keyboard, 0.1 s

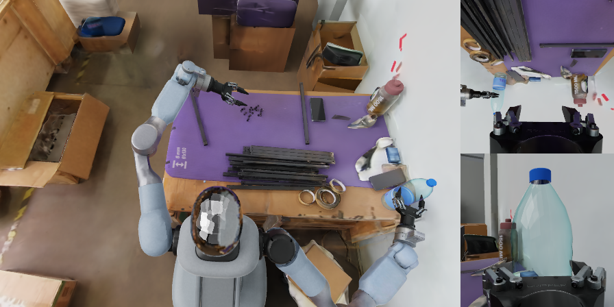R 836 1037 344, 42 0 91, 91 -3 -42, 87. L 94 897 742, 92 37 -13, 14 0 99, 67. Camera 1234, 2 89 45, 100 -2 0

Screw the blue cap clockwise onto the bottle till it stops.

R> d1 f2 x41
